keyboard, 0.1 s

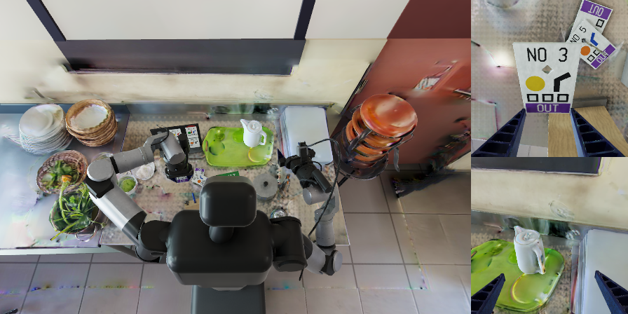R 262 1039 603, -30 26 92, 95 0 32, 103. L -233 1164 489, 0 100 -3, 98 1 18, 53. Camera 1309, 1 88 47, 100 -2 0

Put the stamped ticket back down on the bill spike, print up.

L> d4 f1 s1 k1 x7
